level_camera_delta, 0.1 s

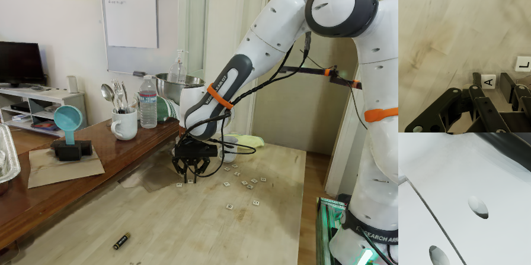R -9 505 771, 0 100 1, -100 0 -8, 31. Camera 518, 2 38 92, 100 -5 0

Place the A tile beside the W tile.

R500500500500500500499
